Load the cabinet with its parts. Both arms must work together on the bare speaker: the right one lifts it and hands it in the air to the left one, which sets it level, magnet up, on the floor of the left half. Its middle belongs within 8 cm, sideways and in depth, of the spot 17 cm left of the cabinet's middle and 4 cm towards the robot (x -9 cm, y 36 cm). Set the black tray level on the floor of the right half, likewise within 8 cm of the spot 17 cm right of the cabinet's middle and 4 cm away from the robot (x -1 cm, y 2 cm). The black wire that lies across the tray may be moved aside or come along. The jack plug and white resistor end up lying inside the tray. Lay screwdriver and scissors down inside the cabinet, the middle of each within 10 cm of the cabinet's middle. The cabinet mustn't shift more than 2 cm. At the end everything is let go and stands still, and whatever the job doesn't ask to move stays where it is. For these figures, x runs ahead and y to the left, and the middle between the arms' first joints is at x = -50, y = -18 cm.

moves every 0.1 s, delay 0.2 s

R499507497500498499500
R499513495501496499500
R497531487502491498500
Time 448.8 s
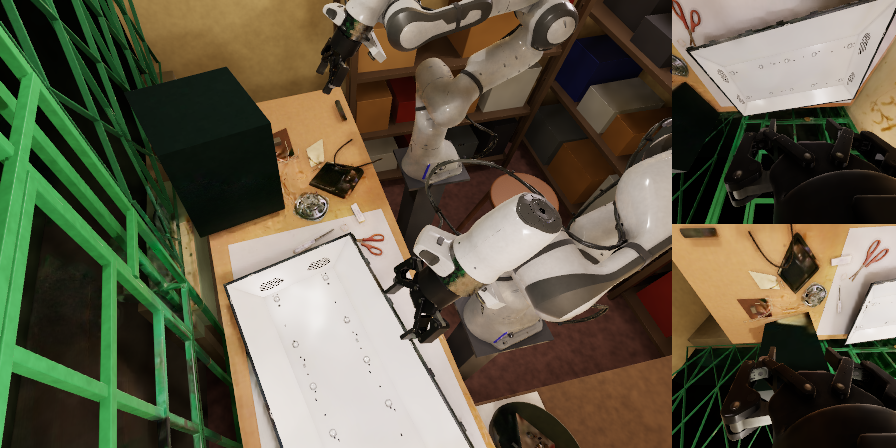C557 R485693494453587489522499402089e634648514 L525692319452587490523501403089e667649368

R494546480503485497500
R492564472504479495500
R490577467504476494500
R489584465505474493500
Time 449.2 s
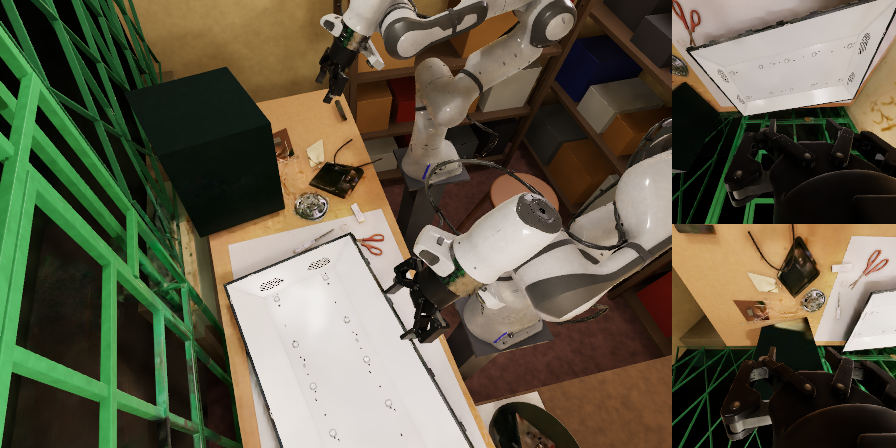C557 R484704490457589487532501405089e629644516 L525692319452587490523501403089e667649368

R488587464506473493500
R487587465506472493500
R486588466507472493500
R485588467507472493500
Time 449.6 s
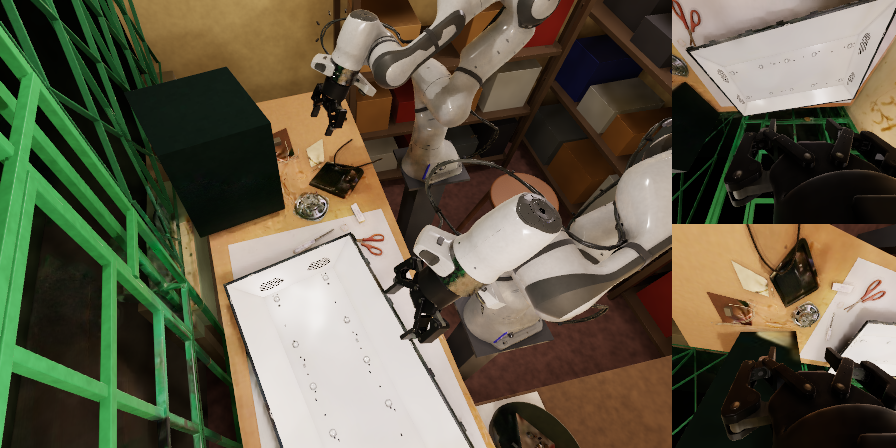C557 R483729479468593481555502417089e611634519 L525692319452587490523501403089e667649368

R485589467507473493500
R483584469506475493500
R480578472507477494500
R478565479507480496495
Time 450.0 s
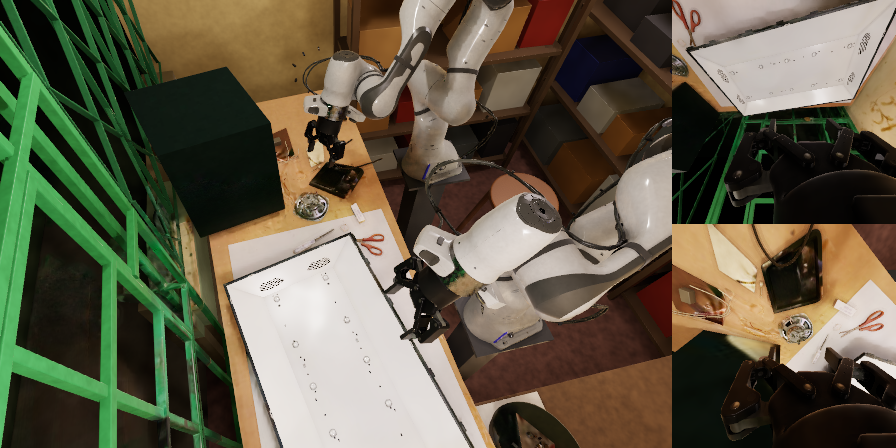C557 R483754468481595477576500435089e582624514 L525692319452587490523501403089e667649368

R477553485508483498495
R478538490507487500495
R480527493505490501500
R484515496503493501500
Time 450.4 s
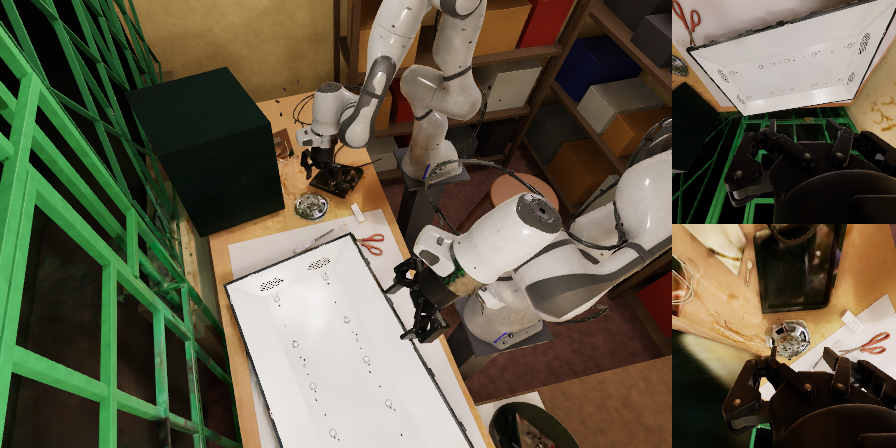C557 R481772462490597480586498449084e560624498 L525692319452587490523501403089e667649368

R488507497501496501500
R492501496
R495498495
R496497494
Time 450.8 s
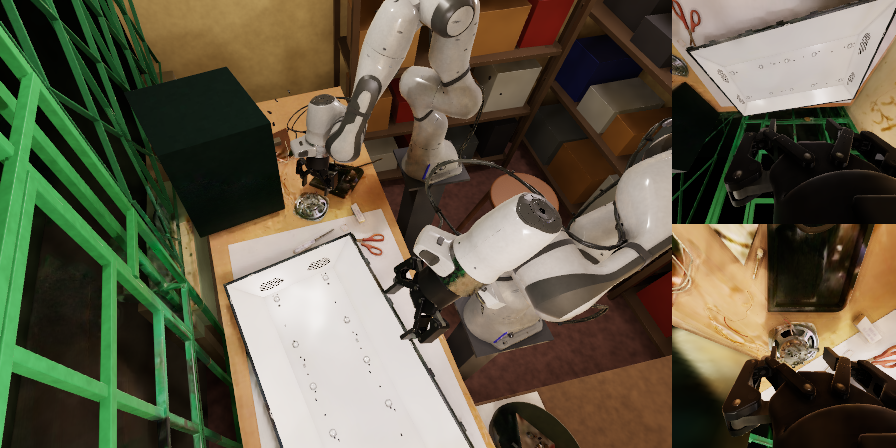C557 R478777462491598483588500453084e554626488 L525692319452587490523501403089e667649368

R497497494
R498497495
R500498496
R500499498
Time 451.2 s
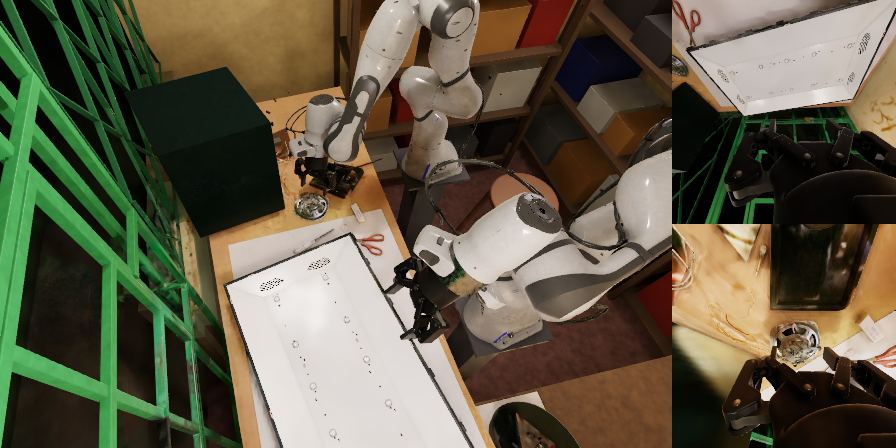C557 R477776461490598482588500453084e554626487 L525692319452587490523501403089e667649368

hold
hold
hold
hold
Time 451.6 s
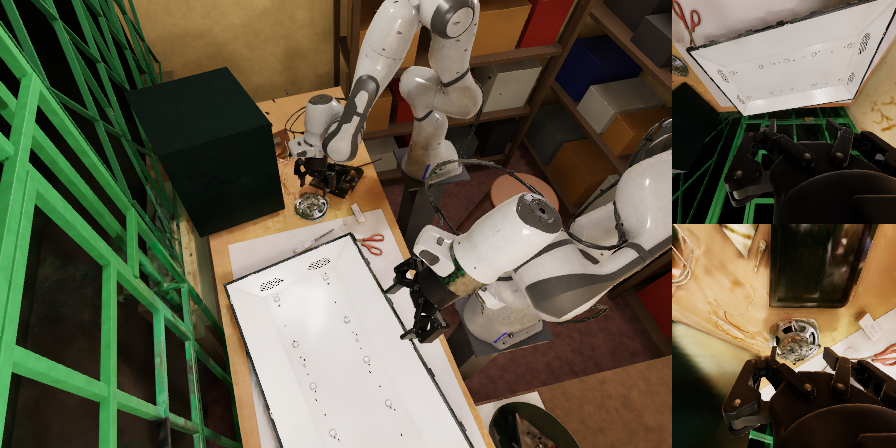C557 R477776460490598481589500454084e554626487 L525692319452587490523501403089e667649368

R501500500500503500500
R501500500500506500500
R502500498500515500500
R503500497500523500500
R504500496501530501500
R505501497502535501500
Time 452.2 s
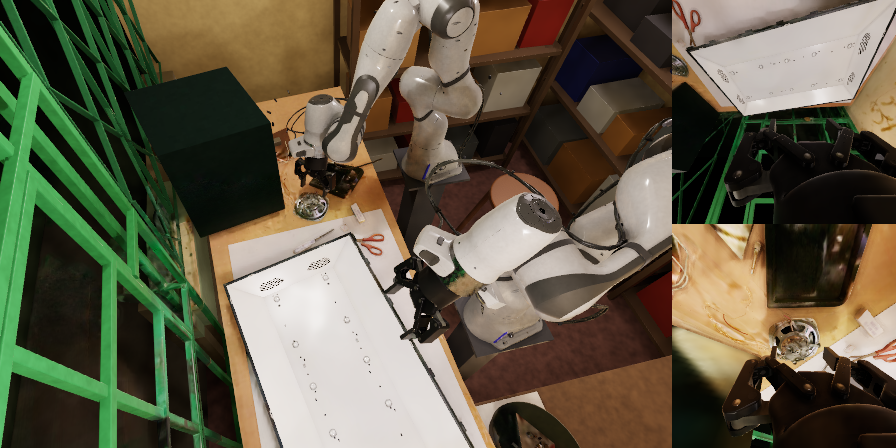C557 R477776460490598481584498445084e554626487 L525692319452587490523501403089e667649368

R506502499502535501500
R506503500502535502500
R505504501502533502500
R505504501502531502500
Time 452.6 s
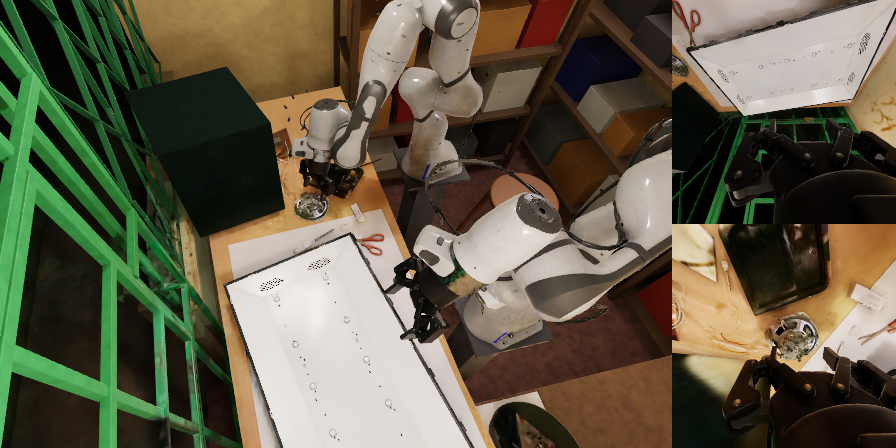C557 R478776457485598486557497418084e555626485 L525692319452587490523501403089e667649368

R504506501502528502500
R503507501502525502500
R501512502502519502500
R498516502502514503500
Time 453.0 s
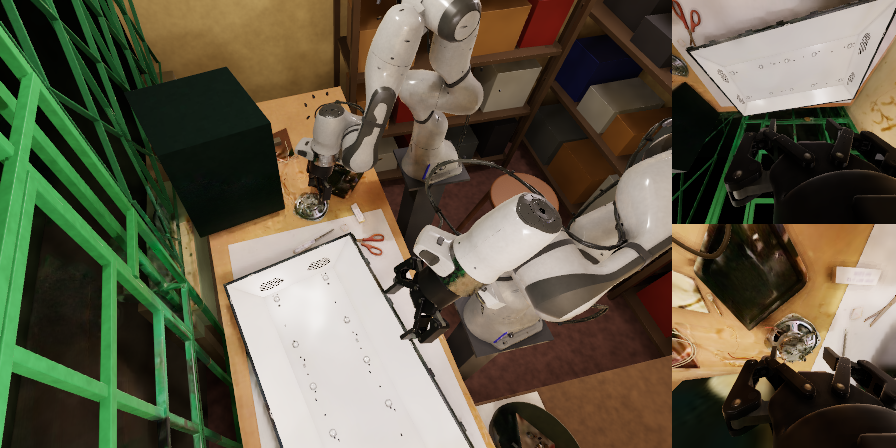C557 R479777456483598491535497406084e555627483 L525692319452587490523501403089e667649368

R496518503502509503500
R493519503502506503500
R492515504502503502500
R491512504502501502500
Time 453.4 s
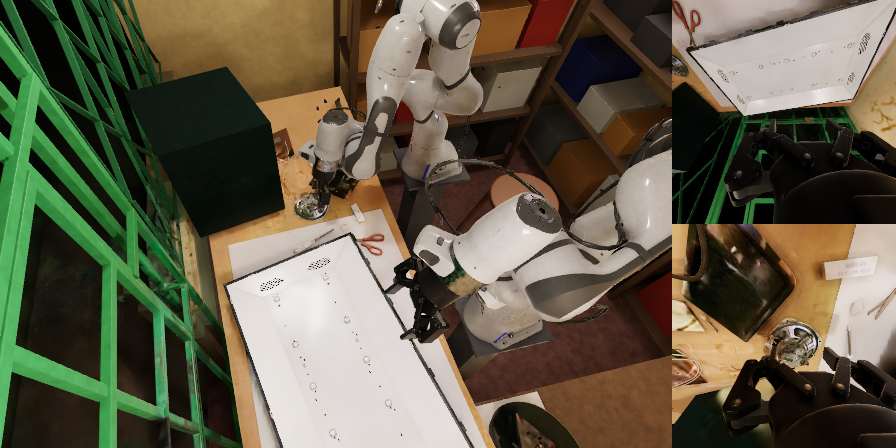C557 R480781456482598493524498403084e554628478 L525692319452587490523501403089e667649368

R492508504
R493506503
R494504503
R495502503
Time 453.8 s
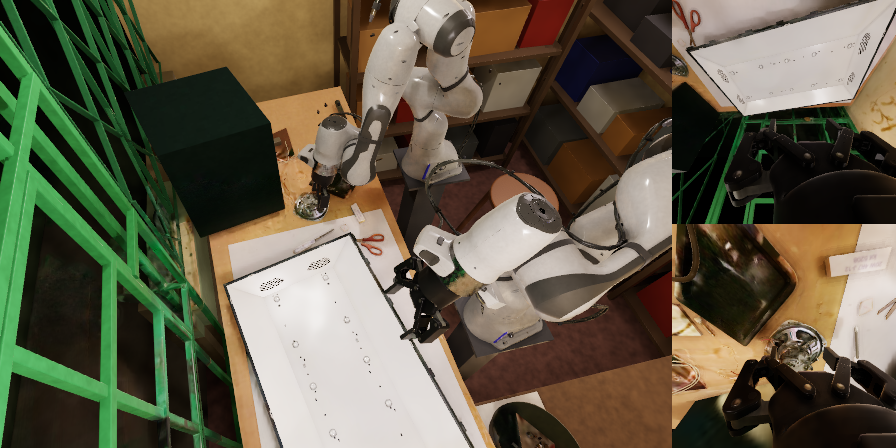C557 R479784456482598494523498403084e551630475 L525692319452587490523501403089e667649368

R495501503
R495501502
R496501502501500502460
R497501502501500502460
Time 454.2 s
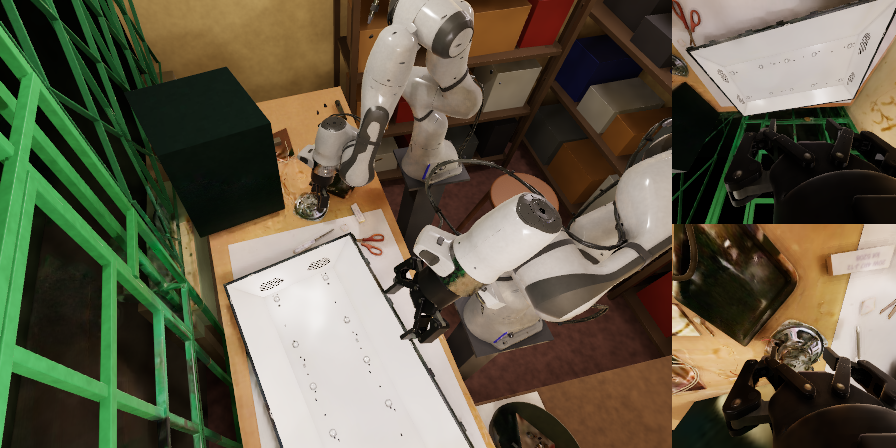C557 R479784456481598494523499403082e550631475 L525692319452587490523501403089e667649368

R498501502501500501460
R499501501501500501460
R500500500500500500460
R502498499500500500460
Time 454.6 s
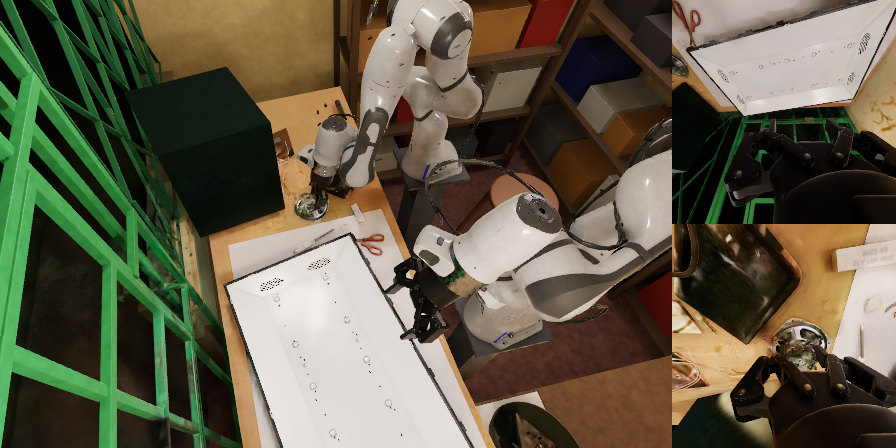C557 R478785457480598495523500403057e550631474 L525692319452587490523501403089e667649368

R502498499500500500460
R502498499500500500460
R502498499
R502498499
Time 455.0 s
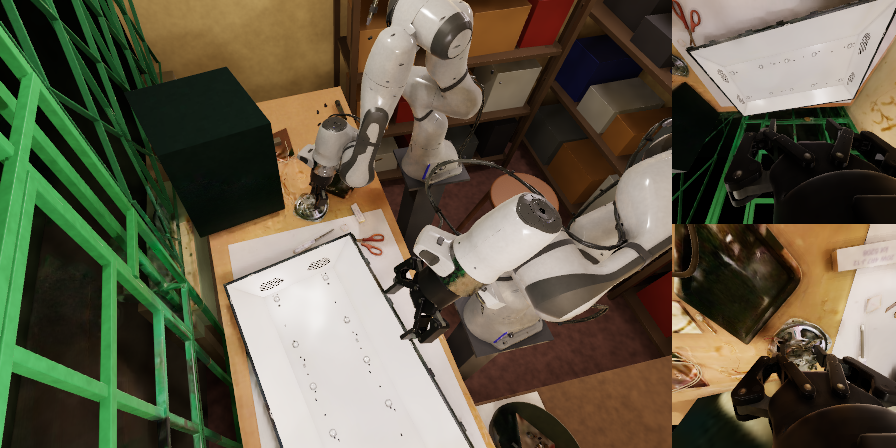C557 R478785457480598495523500403057e550631474 L525692319452587490523501403089e667649368

R502498499
R502498499
R502498500
R502498500
R502499500
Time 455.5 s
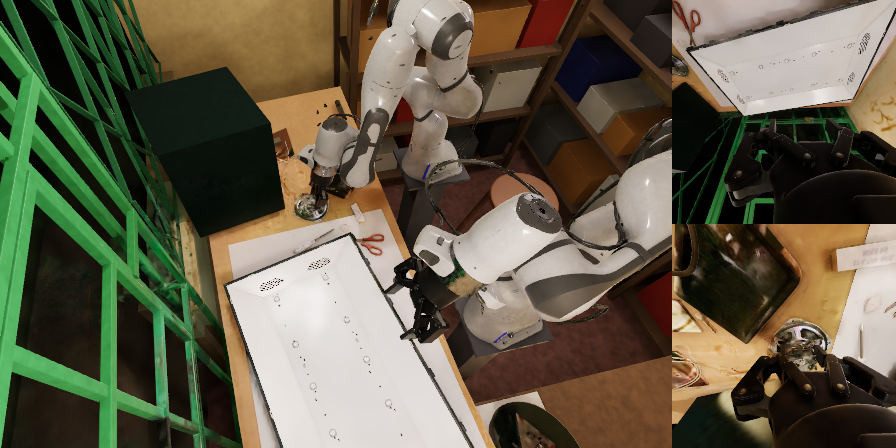C557 R478784457480598495524500403057e550631474 L525692319452587490523501403089e667649368

R502499500
R502499500
R501498499
R501498499
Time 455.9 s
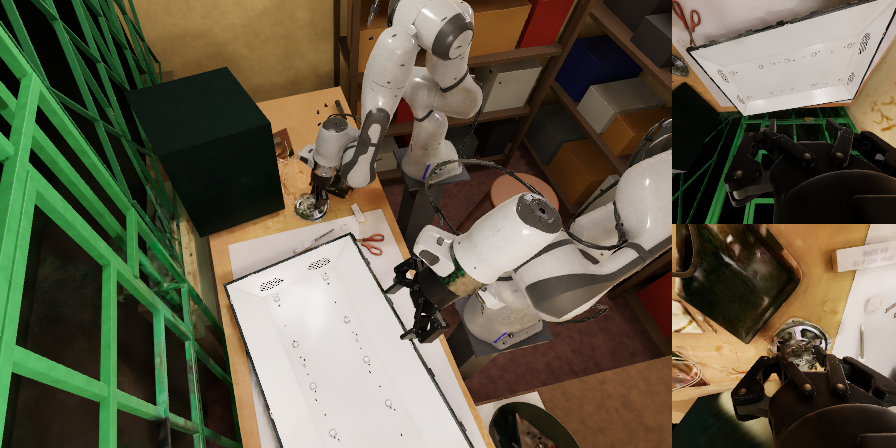C557 R478784457480598496523501403057e550631474 L525692319452587490523501403089e667649368

R501498499
R501498499
R501498499
hold
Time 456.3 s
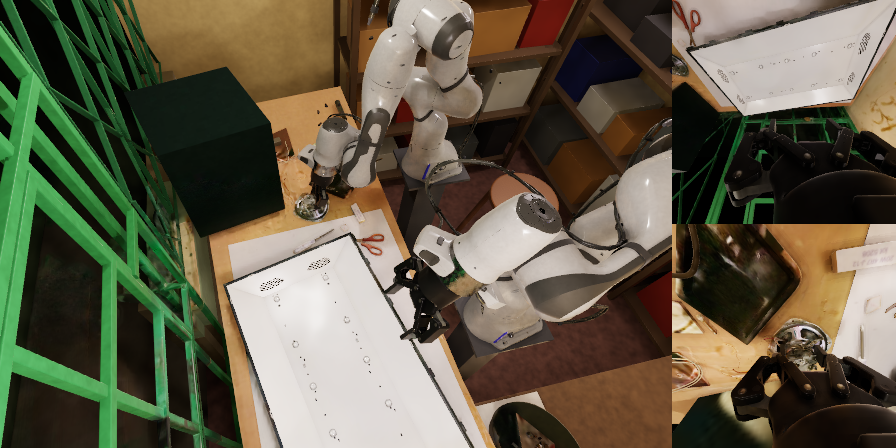C557 R478784457480598496523501403057e550631474 L525692319452587490523501403089e667649368

hold
hold
hold
hold
